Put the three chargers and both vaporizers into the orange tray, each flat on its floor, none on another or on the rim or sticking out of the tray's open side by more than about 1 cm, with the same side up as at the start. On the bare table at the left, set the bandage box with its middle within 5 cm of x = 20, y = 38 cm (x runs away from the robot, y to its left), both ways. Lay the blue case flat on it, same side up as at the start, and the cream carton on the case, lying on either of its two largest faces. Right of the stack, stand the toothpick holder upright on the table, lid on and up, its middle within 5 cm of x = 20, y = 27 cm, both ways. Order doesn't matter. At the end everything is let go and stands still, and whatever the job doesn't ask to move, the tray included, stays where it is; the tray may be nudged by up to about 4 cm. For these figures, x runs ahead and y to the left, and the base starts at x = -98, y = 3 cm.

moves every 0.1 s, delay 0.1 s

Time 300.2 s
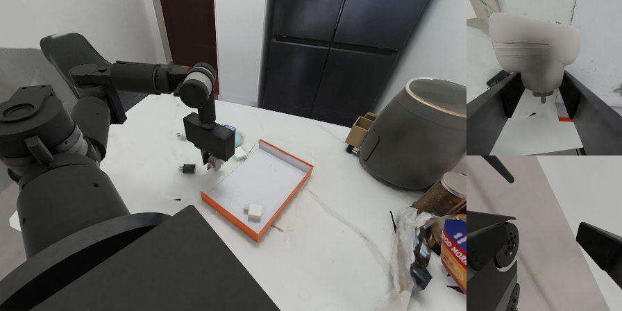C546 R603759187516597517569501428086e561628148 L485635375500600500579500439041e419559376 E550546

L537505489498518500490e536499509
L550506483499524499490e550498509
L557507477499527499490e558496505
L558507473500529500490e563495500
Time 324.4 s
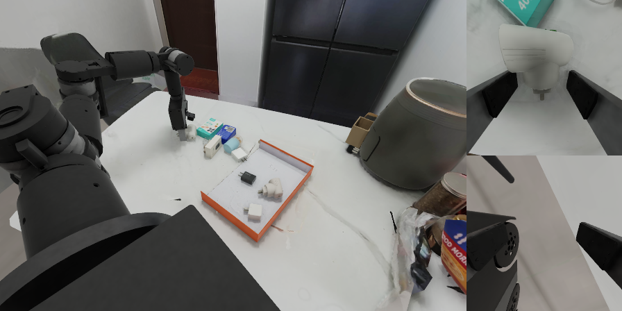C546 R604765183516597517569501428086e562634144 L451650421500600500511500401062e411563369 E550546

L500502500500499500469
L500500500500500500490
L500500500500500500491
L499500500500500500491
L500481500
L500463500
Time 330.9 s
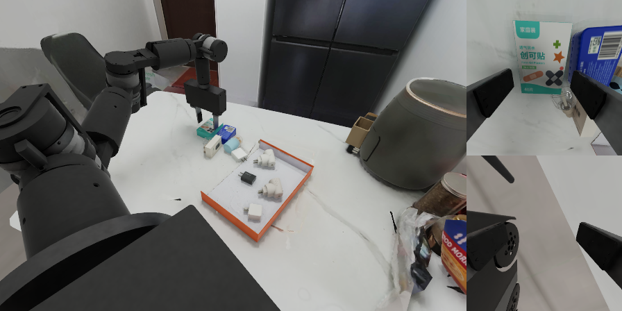C546 R604765183516597517569501428086e562634144 L476643429500600500585500447072e437561375 E550546

hold
L499506500
L499512500500501500500
L499514500
L499510500
L499509500
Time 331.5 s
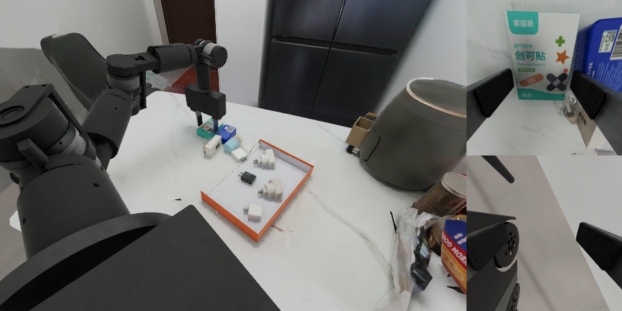C546 R604765183516597517569501428086e562634144 L475648428500600500584500446072e437562375 E550546

L500512500
L500512500
L500506500500500500484
L500501500500500500484
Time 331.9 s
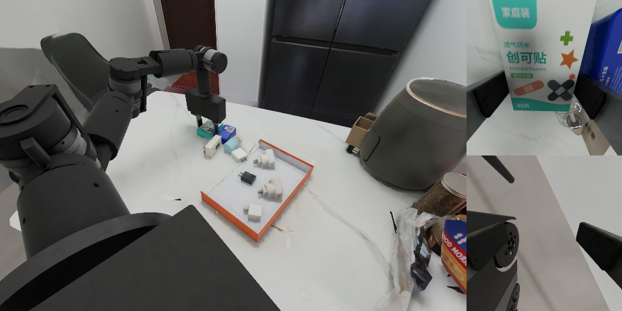C546 R604765183516597517569501428086e562634144 L475652428499600500584500446068e437564375 E550546

L500500500500500500494
hold
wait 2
L500477500500500500507
L500455500
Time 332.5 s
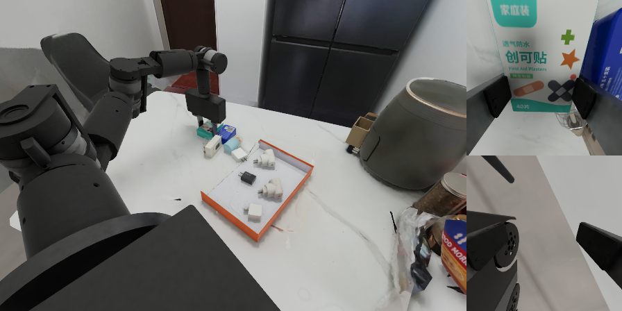C546 R604765183516597517569501428086e562634144 L475651428499600500584501446061e437564375 E550546

L501471501
L500493501
hold
hold
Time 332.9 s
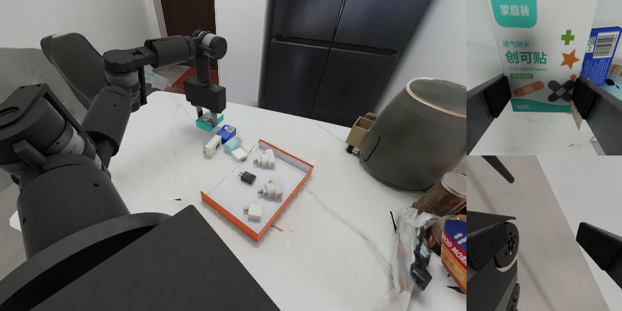C546 R604765183516597517569501428086e562634144 L476641429500600500584500446061e436560375 E550546

L494500501500497500500e495500500
L479502504500489500500e484501499
L460503506500480500500e472501497
L444505506500473500500e461502494
L436507503501468500500e455504491
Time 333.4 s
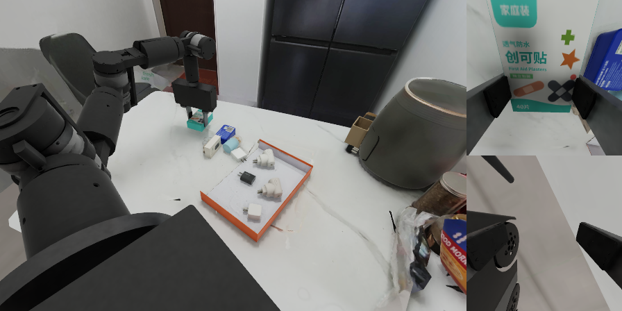C546 R604765183516597517569501428086e562634144 L463643430499600500594500466061e428560373 E550546

L433508499501465500500e453504487
L436508495500467500500e457505485
L444508491499471499500e463505484
L456508491499477500500e471504486
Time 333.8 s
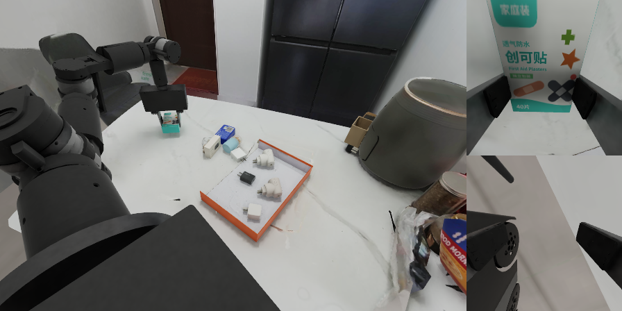C546 R604765183516597517569501428086e562634144 L435646429499600500599501516061e410562368 E550546

L474505494500486500500e482503491
L491501497500495500500e492501496
L498500499
hold
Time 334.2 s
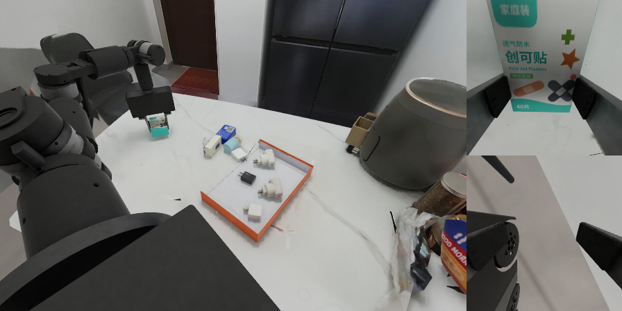C546 R604765183516597517569501428086e562634144 L426648427500600500594501533061e403563365 E550546

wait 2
L500506501
L500512501
L500509500
L500505500
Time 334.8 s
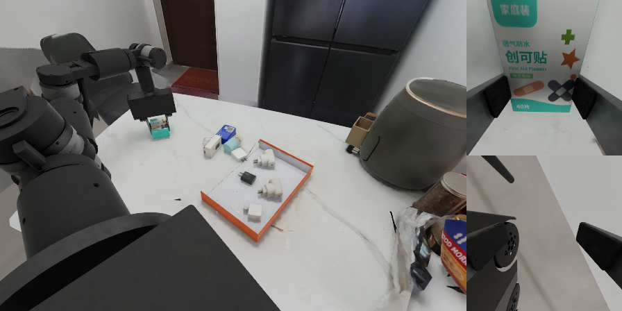C546 R604765183516597517569501428086e562634144 L426650427500600500594501533061e403563365 E550546

L500505500
L500503500500500500522
L499501500500500500522
L500500500500500500506
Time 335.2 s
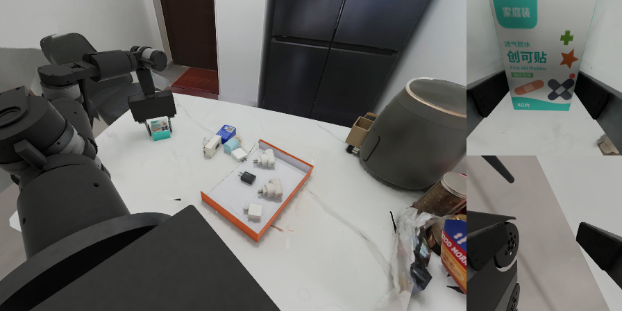C546 R604765183516597517569501428086e562634144 L426652427500600500594501533079e404563365 E550546

hold
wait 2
L500480500
L500460500
L500467500501500499480
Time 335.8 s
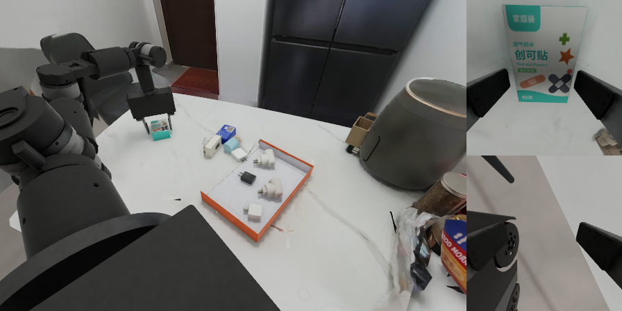C546 R604765183516597517569501428086e562634144 L426646427499600499594501533082e403563365 E550546

L500479500501500499480
L500490500500500500493
L500497501
hold
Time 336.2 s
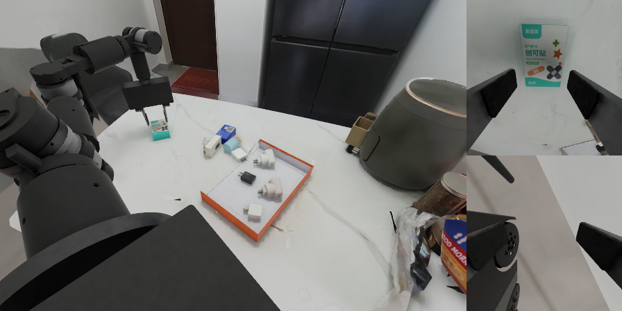C546 R604765183516597517569501428086e562634144 L426639427500600500594500533064e402562364 E550546

hold
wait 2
L505500501500502500500e504499502
L519499505500507501500e514497508
L536498510500513501500e527495514
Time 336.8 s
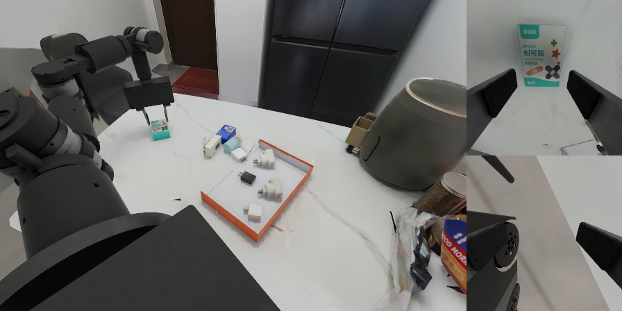C546 R604765183516597517569501428086e562634144 L428638427500600500595500530063e405562365 E550546

L552499512500518501500e538494517
L565501510501522501500e547495517
L574503505500525500500e553497514
L580505498500526500500e559499511
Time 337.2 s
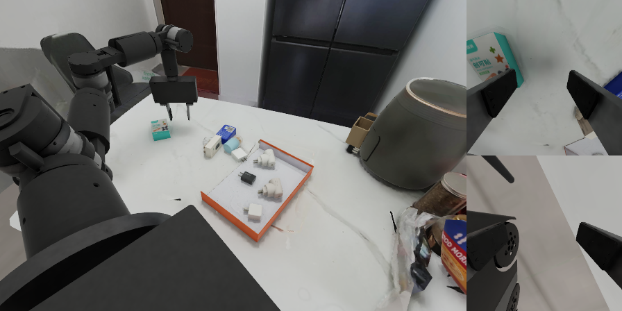C546 R604765183516597517569501428086e562634144 L448638432498600501600502506063e419560372 E550546

L579508492500525500500e558501506
L574509487499523500500e556503501
L565509484499520499500e549504497
L550508485499515499500e536504496
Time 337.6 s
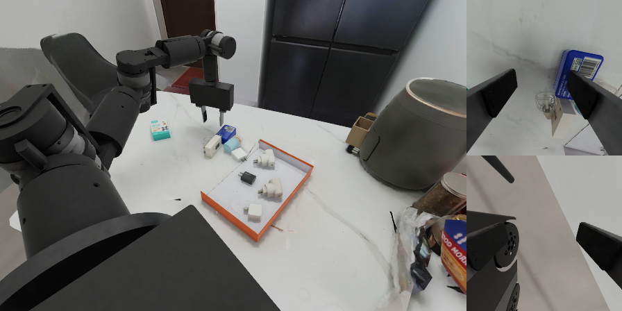C546 R604765183516597517569501428086e562634144 L481641429499600501595501468063e443560375 E550546

L529505490500509500500e522503497
L510502496500503500500e507501499
hold
hold
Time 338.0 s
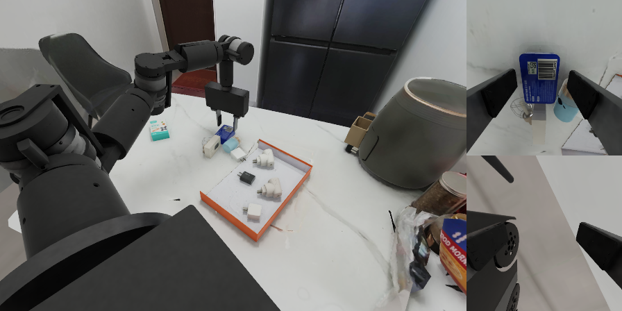C546 R604765183516597517569501428086e562634144 L496644425500600500589500454063e453561373 E550546

hold
hold
L499506501
L498512501
L498514500
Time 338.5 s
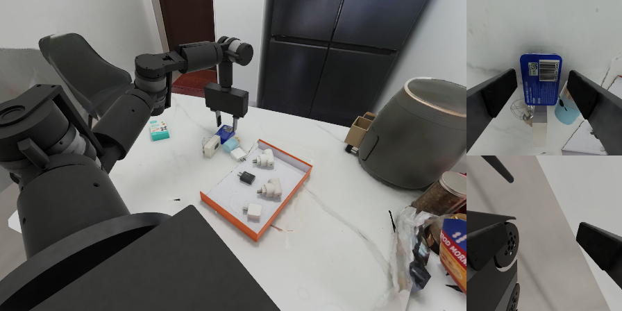C546 R604765183516597517569501428086e562634144 L495644425500600500589500454063e453562373 E550546

L499510500
L499509500
L500512501
L500512500
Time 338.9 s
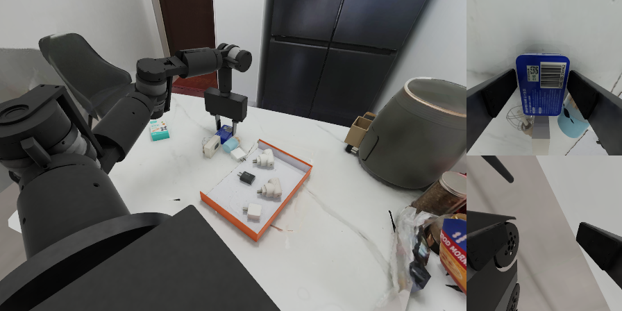C546 R604765183516597517569501428086e562634144 L494650426500600500589500454063e454564373 E550546

L500506499500499500483
L500502500500499500483
L500500500500500500491
L500500500500500500491
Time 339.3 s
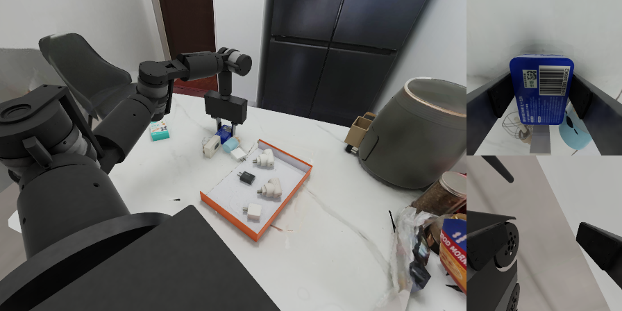C546 R604765183516597517569501428086e562634144 L494652426500600500589500455056e454565373 E550546

L500500500500500500491
L500481500
L500462500
L501456501
L500457501
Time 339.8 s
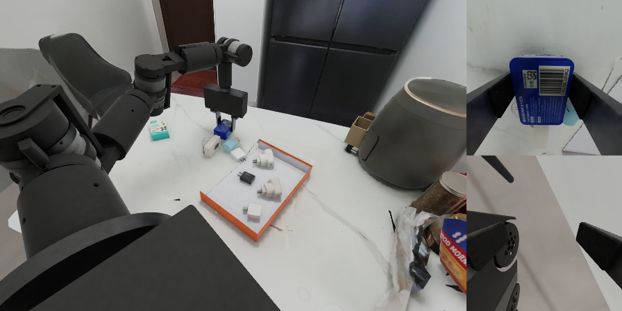C546 R604765183516597517569501428086e562634144 L494645425500600500589500455056e453562374 E550546

L500475501
L501494500
hold
hold
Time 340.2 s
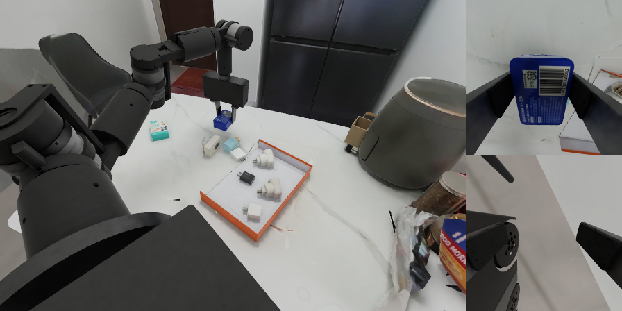C546 R604765183516597517569501428086e562634144 L495634426500600500589500455056e453557374 E550546

hold
L491502503500497500490e494502501
L469507509499489499490e478507503
L440512515498479499490e461512504
L414514519498471500490e447516501
L399513517499467500490e440516496
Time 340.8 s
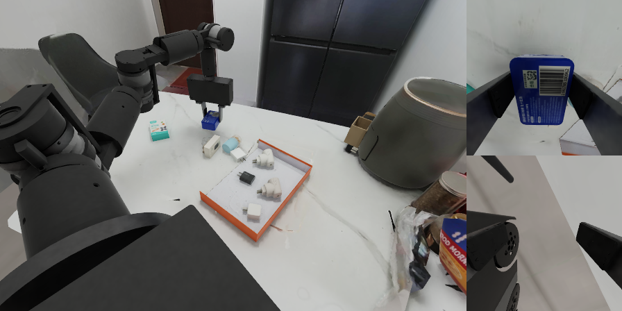C546 R604765183516597517569501428086e562634144 L477637430501600498597498476056e440560374 E550546

L393509511500466501490e437513490
L397504505501469502490e444509486
L415500501501475502490e456505486
L448498499501485501490e474502490
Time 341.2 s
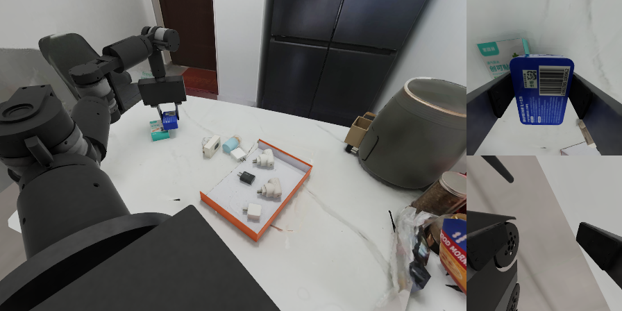C546 R604765183516597517569501428086e562634144 L433640434500600499597500524056e416565370 E550546

L481499499500494500490e489500496
L497500499
hold
hold
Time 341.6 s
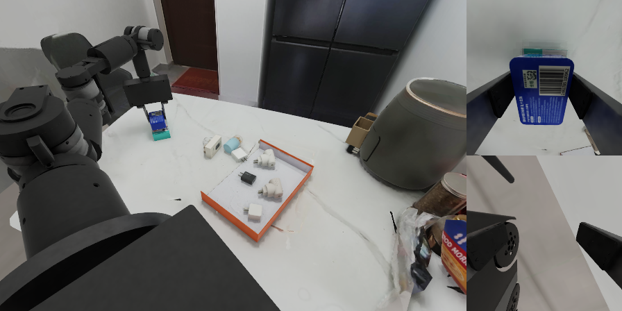C546 R604765183516597517569501428086e562634144 L424640434500600500594500533056e411566368 E550546

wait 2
L500506500
L500512500
L500509500
L499506500
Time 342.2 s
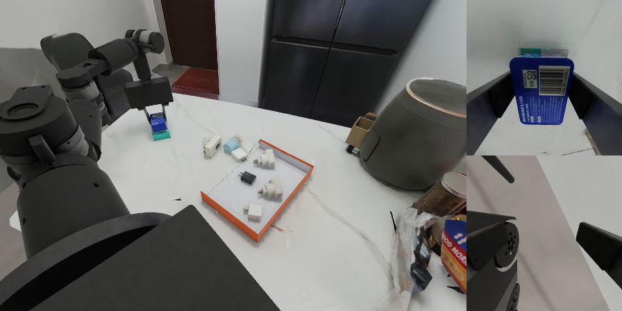C546 R604765183516597517569501428086e562634144 L424643434500600500594500533056e411566368 E550546

L500506500
L500503500500500500517
L500501500500501500517
L500500500500501500506
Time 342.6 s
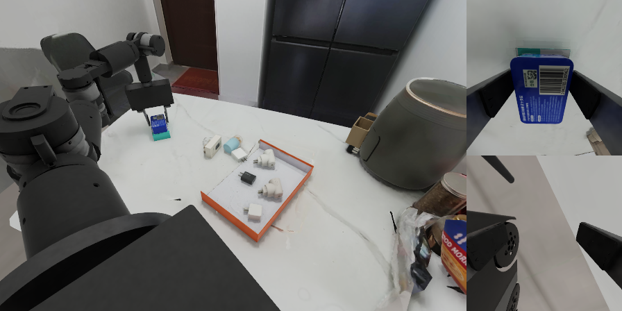C546 R604765183516597517569501428086e562634144 L424645434500600500594500533069e411567368 E550546

hold
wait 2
L500480500
L500461500
L501467501501500500489
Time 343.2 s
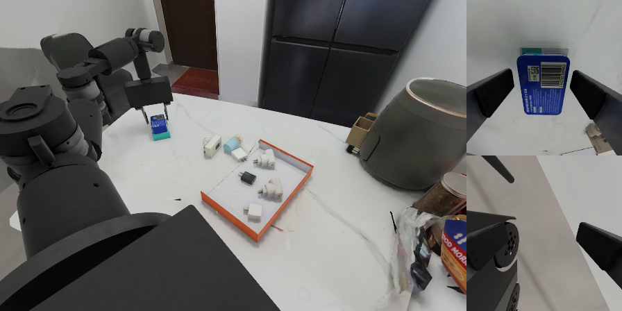C546 R604765183516597517569501428086e562634144 L424639434500600499595501532072e411566369 E550546

L501479500501499500489
L500490500
L500497500
hold
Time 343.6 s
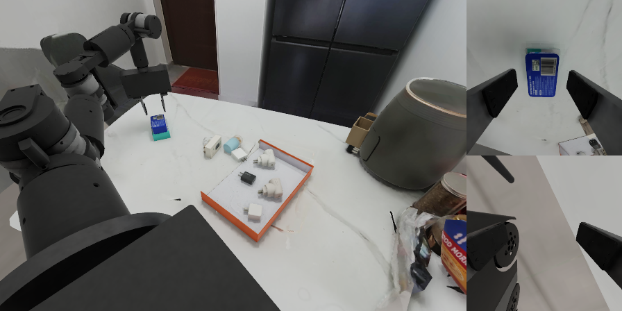C546 R604765183516597517569501428086e562634144 L424631434500600500594500533062e411563369 E550546

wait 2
L503500501e503499501
L514500503e506499503
L529500504502500500500e510498504
L543500503e511497504
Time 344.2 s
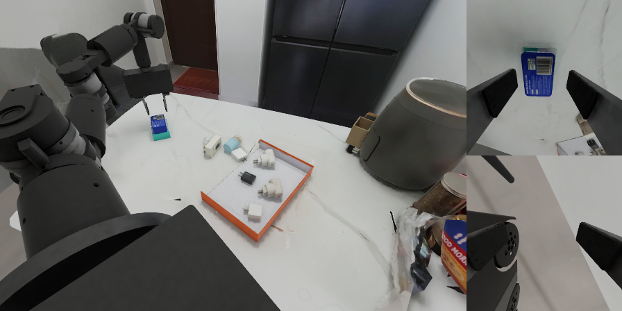C546 R604765183516597517569501428086e562634144 L428631434500600501594500534062e414563370 E550546

L553500501503500499500e516495506
L563501497503499499500e518495506
L568502491502499499500e523493506
L572503484502499498500e524492506
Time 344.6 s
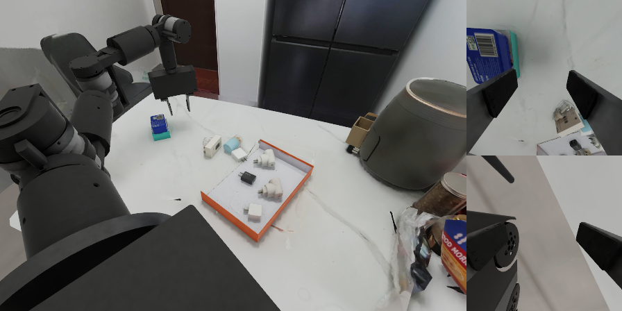C546 R604765183516597517569501428086e562634144 L452632434500600505593498536062e421561372 E550546

L572505476e524491505
L568507469500499499500e526491504
L562509463499498499500e525490503
L554510459498498500500e525490502
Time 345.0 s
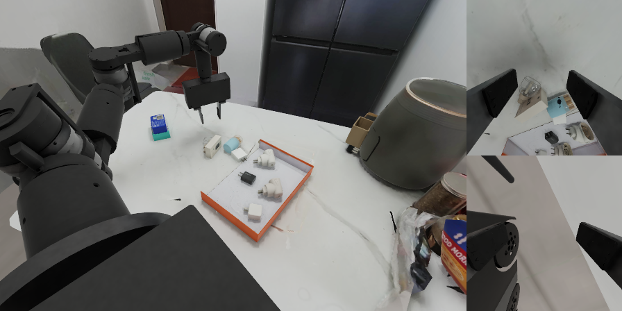C546 R604765183516597517569501428086e562634144 L480634425502600506592496538062e430558374 E550546

L546510457497497500500e523490501
L536510459497497501500e520491500
L527510462498498502500e518492499
L519509468498498501500e514493499
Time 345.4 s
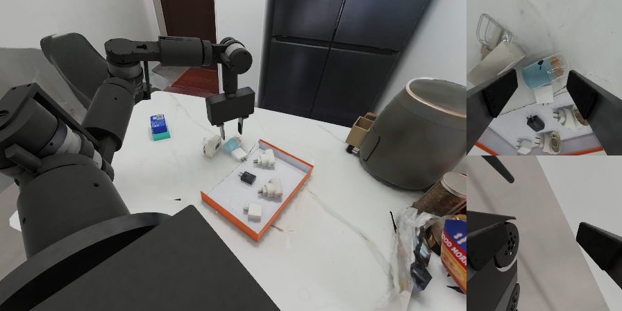C546 R604765183516597517569501428086e562634144 L500639407501600502590498543062e440554375 E550546

L512506477498498501500e509495499
L507503487e506497499
L503501495e502499500
hold
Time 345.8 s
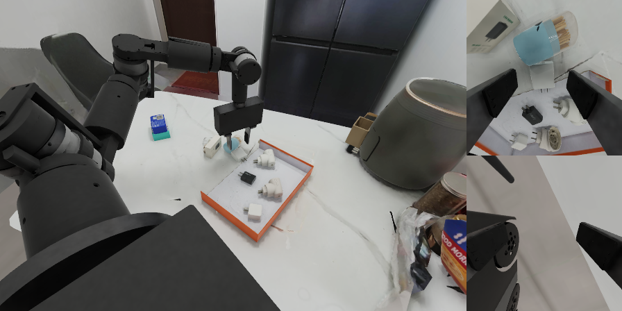C546 R604765183516597517569501428086e562634144 L506642397500600500589500545062e445552374 E550546

hold
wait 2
L501505498500497500500
L502511496500494500500
L501513496500494500500
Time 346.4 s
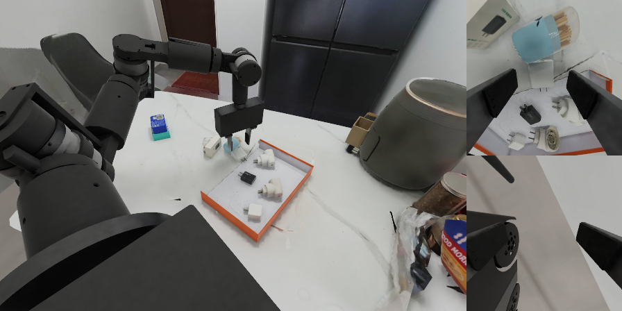C546 R604765183516597517569501428086e562634144 L507643396500600500587500548062e445552374 E550546

L501513497500494500500
L502513497500494500500
L501513498500497500500
L500513499
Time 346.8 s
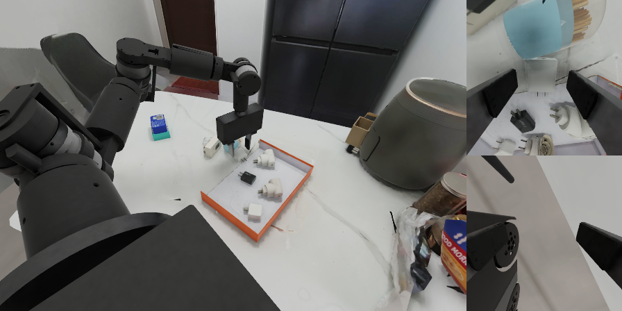C546 R604765183516597517569501428086e562634144 L508648395500600500583500556062e446554374 E550546

L500514499
L500510500
L500504500500500500469
L500501500500500500469
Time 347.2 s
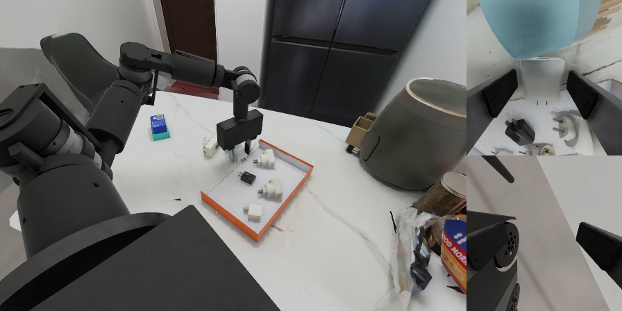C546 R604765183516597517569501428086e562634144 L508654394500600500583500556051e447556374 E550546

L500500500500500500490
L500500500500500500490
L499500500500500500490
L500481500
L500462500
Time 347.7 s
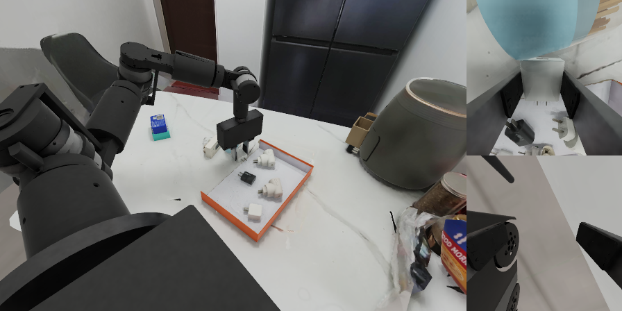C546 R604765183516597517569501428086e562634144 L507652394500600500583501556041e446555374 E550546

L500456500
L500457500
L501476500
L501494501
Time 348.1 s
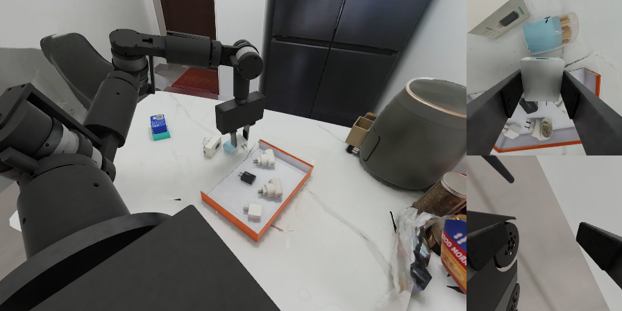C546 R604765183516597517569501428086e562634144 L508636394500600500583500556041e445549374 E550546

hold
hold
L506499500501500500490e506501500
L522497501504500501490e521505498
L541496498506500501490e538512496
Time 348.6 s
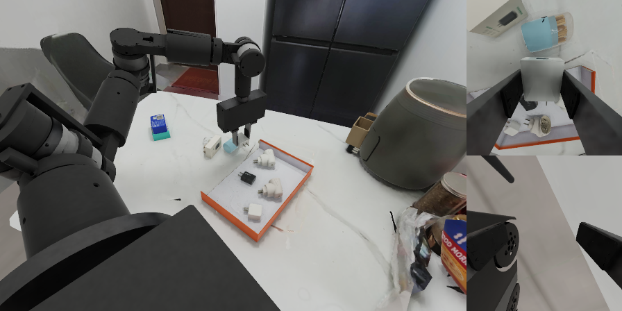C546 R604765183516597517569501428086e562634144 L509635394500600500583500556041e445549374 E550546

L556500487505499499490e549520491
L562507473502498499490e554527486
L559514461498497499490e555533480
L547520454495496500490e546534478
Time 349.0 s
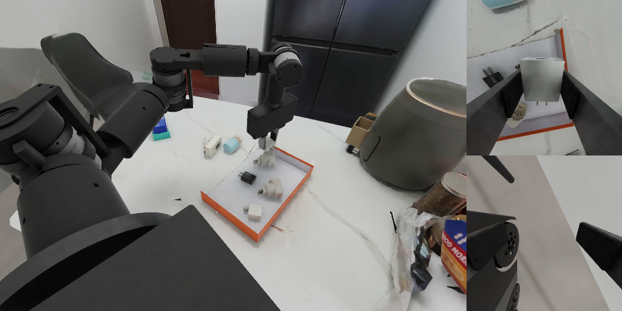C546 R604765183516597517569501428086e562634144 L534635387501600507581495559041e467558369 E550546

L532521457494496501490e535529479
L518514470495497501490e520518486
L506506488e507507494
L501501498
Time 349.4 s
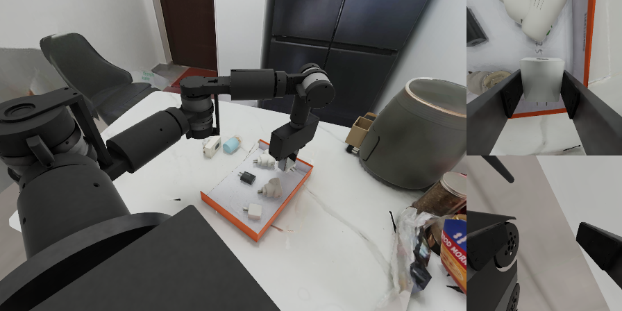C546 R604765183516597517569501428086e562634144 L546642372500600500578501562041e480568362 E550546

hold
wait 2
L500506500
L500512500
L499514500
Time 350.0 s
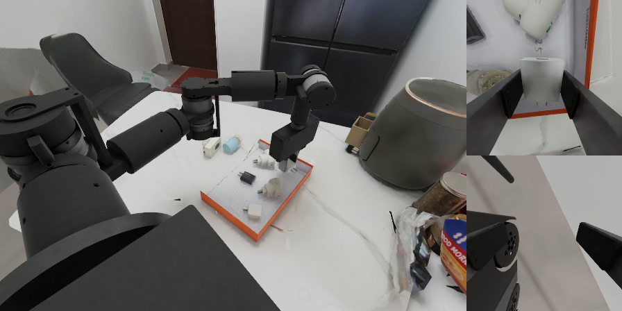C546 R604765183516597517569501428086e562634144 L547643372500600499578501563041e481569362 E550546

L499513500
L500514500
L500514500
L500509500
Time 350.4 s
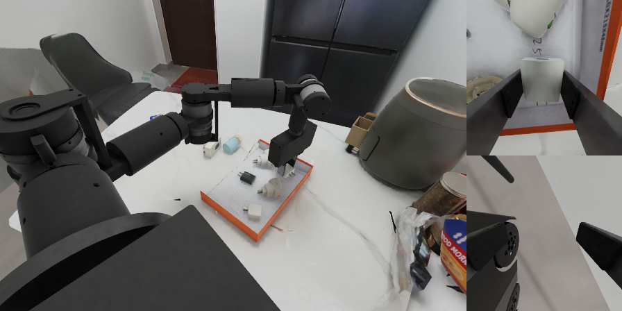C546 R604765183516597517569501428086e562634144 L546650373500600499577501563041e480572361 E550546

L500506500
L500505499
L500503499500500500516
L500501500500500500516
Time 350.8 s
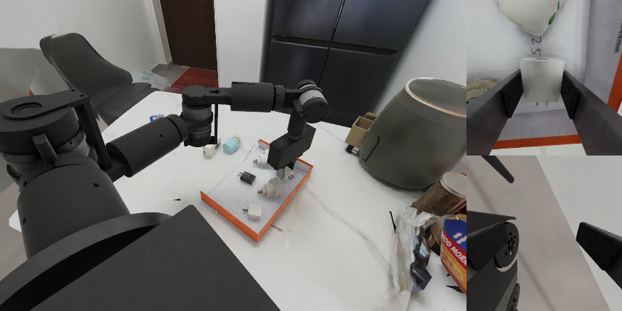C546 R604765183516597517569501428086e562634144 L546652373500600499577501563046e480574361 E550546

L500500500500500500506
hold
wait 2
L500479500
L500459500
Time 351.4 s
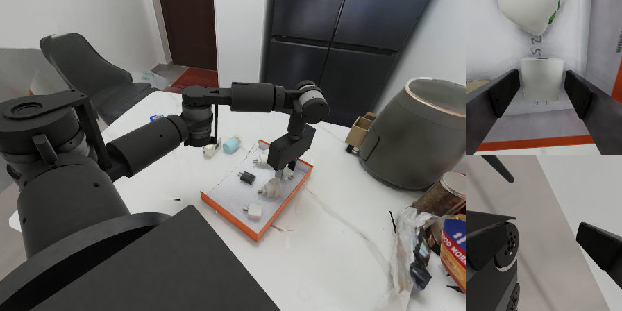C546 R604765183516597517569501428086e562634144 L546651373499600500577501563056e480573361 E550546

L501466501500500500530
L500478501500500500530
L500490500500500500507
L500498500
